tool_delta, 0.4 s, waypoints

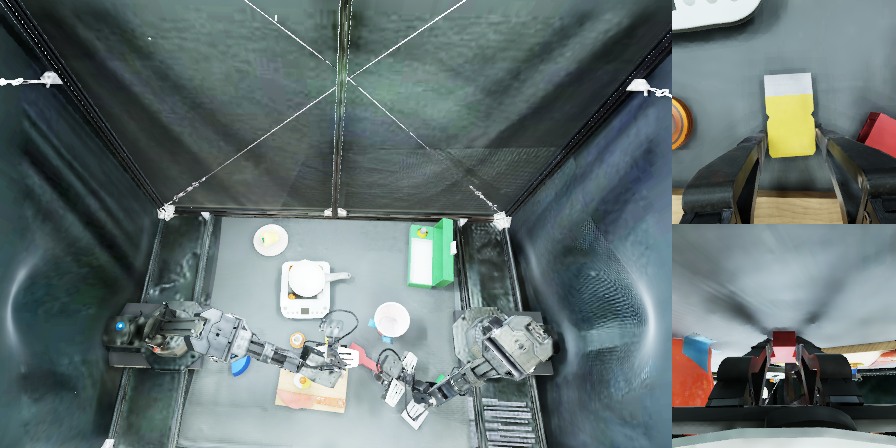R 152 1251 124, -63 67 38, -53 -1 -85, 22. L 16 1252 183, 0 88 47, 100 2 -4, 35. Camera 1263, 2 90 43, 100 -3 0

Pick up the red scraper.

R500500500500500500478 L501509502503500489465
